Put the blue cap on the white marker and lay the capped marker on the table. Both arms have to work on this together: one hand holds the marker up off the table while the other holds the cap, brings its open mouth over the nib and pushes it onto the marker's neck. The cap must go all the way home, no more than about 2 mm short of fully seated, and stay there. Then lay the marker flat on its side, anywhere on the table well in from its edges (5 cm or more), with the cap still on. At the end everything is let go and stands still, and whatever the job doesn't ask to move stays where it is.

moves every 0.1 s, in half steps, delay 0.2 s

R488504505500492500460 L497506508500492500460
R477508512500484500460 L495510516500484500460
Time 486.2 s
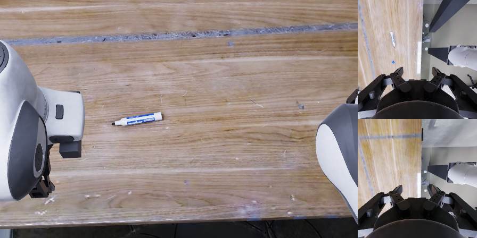C566 R571708326500600500502500400085e575622209 L445707321502600500506500400085e450622203

R446522528500462500460 L488526535500460500460
R425532541500444500466 L484536551500440500465
R411540546500432500475 L482544561500426500474
R413540546500428500484 L486546559498420500483
R417540546498422502493 L484544557498416500491
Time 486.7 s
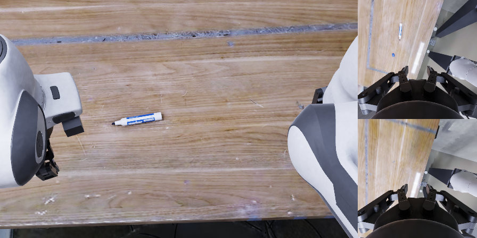C566 R559713332500600501535501406050e577619218 L442713328502600501541500409051e453619212

R417542546498418500500 L484546555500412500500
R417544548500414500500 L484548555500408502500
R417544546500412500500 L486550553500406502500
R419546545498410502500 L486550555498404500500
R421548547498410500500 L482552555500404500500
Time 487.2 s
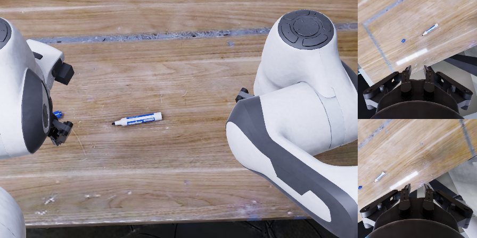C566 R536724343500600500591500458038e575615240 L438725342501600502595500468038e454615232

R421550547500410502500 L482552551498402500500
R419552543500408500500 L486552551500402502500
R419552545500410500500 L487554549498404502500
R419554545498410500500 L483556549500402502500
R421554545498412500500 L483558549498404500500
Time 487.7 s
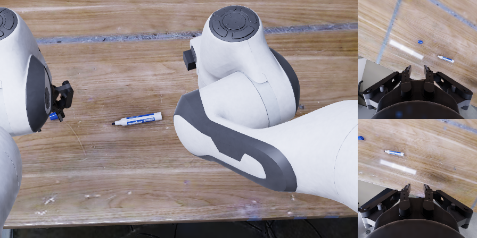C566 R515737354500600500591500541038e564617262 L434738355500600502583499556038e449616253

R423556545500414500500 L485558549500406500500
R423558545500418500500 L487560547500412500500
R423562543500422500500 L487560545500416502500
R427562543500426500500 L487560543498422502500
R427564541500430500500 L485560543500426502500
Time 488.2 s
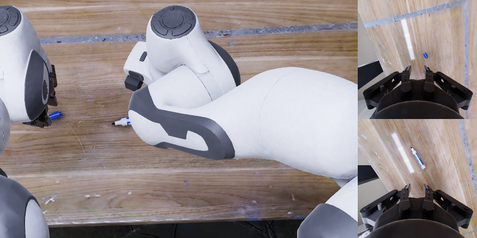C566 R496750364501600500540500592038e553626280 L431752365500600501518499598038e441621269

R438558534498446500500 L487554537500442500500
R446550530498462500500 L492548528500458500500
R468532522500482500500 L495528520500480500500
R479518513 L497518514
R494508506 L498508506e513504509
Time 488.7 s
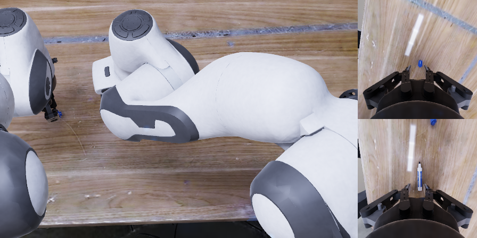C566 R478767373501600499484501599038e543641296 L427767375500600500458500591038e437630284

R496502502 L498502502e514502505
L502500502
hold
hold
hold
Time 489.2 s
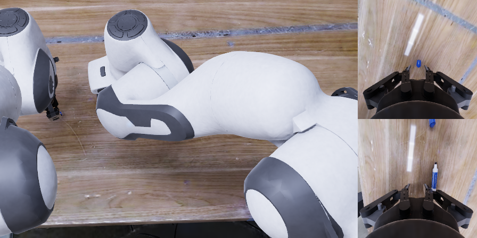C566 R476768374500600499483501599038e542643298 L427768376499600500457500590038e439631286

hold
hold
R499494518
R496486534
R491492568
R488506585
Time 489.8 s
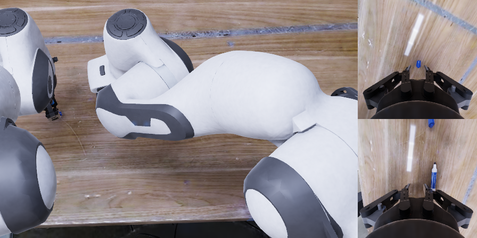C566 R476767376501600500483500599038e542644298 L427768376499600500457500590038e439631286

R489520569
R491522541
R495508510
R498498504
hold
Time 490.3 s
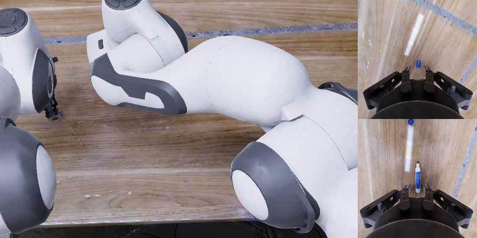C566 R474770390501600500483500599038e540654305 L427768376499600500457500590038e439631287

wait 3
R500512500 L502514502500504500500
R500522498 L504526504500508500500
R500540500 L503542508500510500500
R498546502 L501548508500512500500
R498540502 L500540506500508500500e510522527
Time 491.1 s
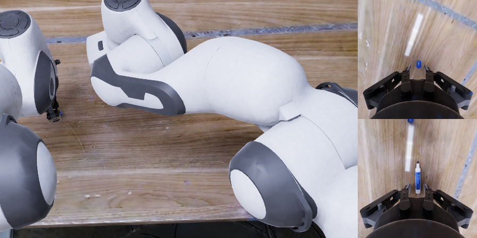C566 R474772390501600499483501599038e539656306 L428772376499600500461500592038e439633288

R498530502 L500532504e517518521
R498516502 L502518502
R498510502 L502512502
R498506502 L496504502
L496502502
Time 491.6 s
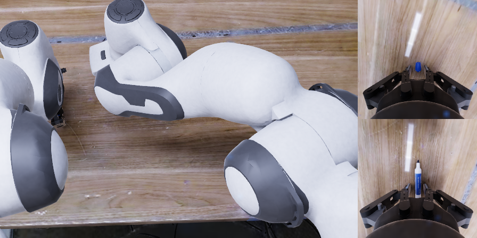C566 R474780390501600499483501599038e538660308 L428780377499600499465501594038e440637294

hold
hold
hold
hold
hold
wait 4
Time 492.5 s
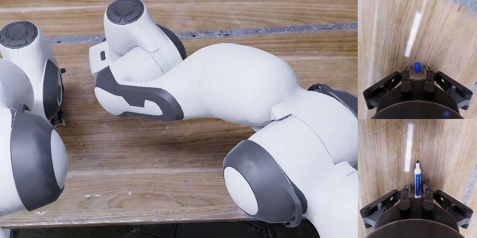C566 R474781390501600500483501599038e538660308 L428781377499600500465500594038e440638294

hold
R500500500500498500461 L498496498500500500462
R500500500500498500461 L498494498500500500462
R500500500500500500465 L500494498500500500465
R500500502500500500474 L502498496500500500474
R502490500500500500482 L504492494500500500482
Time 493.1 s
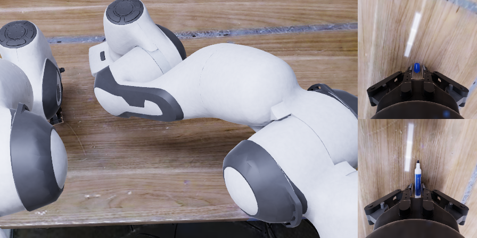C566 R474781390501600500482501598022e538660308 L427780378499600500465500594022e440637294

R500480498500500500483 L504488494500500500484
R503452490502490502484 L507472490500508500484e515482483
R503432484504480504490 L507460490500516500484e516474473
R506422472511470511490 L511452483498540498490
R508428468517464515490 L511456479496560496490
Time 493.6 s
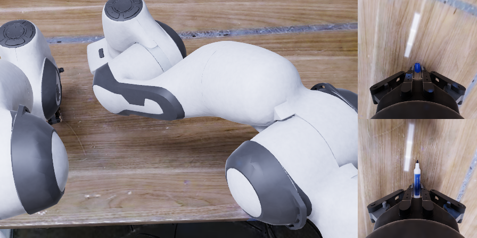C566 R473777390501600501480499598017e539658307 L427779377499600500467499594017e440636293

R509440455523460516490 L510462475491570487490
R507442450525458516490 L510462475487574481490
R498448440527462514490 L514462475486578475490
R493458433525464512490 L516462473488582471490
R486476441520474507490 L520466467490584465490
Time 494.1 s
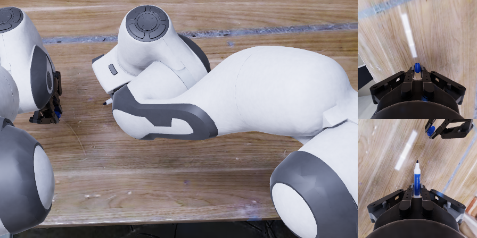C566 R473757381485597518447477582017e549638296 L430768371507599492528506596017e438631286

R483486453512486505490 L518468469493584461490
R490494475506494502490 L518470469495584456490
R491498481 L518472469497582452490
R499500492 L522474469502578448490
L520474467506576448490e479512509
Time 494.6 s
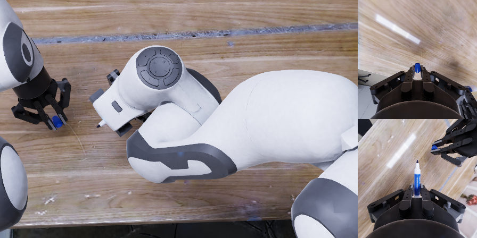C566 R469752369476593526436464568016e552630288 L434761363526592472588489547017e431631285

L524474468508572446490e481514509
L524476468510568445490
L524478472512560443490
L524480472512556445490
L532480474514550449490
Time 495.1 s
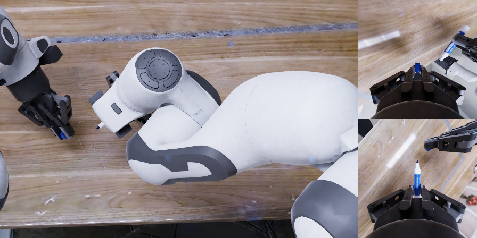C566 R469752369476593527436464568016e552630287 L439755354544577454581444483017e425636287

L538480477513544451490
L531486486508524472490
L524492494501506492490
L518492501
L516492497
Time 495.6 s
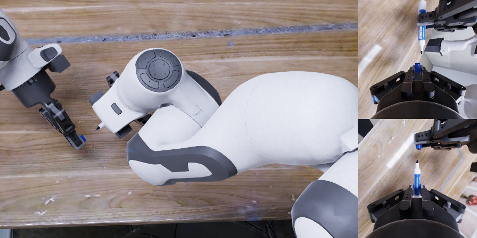C566 R469752368476593527436464568016e552630287 L446753348554563444543423454017e419640289

L504494498
L502496496
L502496498
L502496498
L502494498
L502494498
L502494498
L502494498
L502494498
L502496498
hold
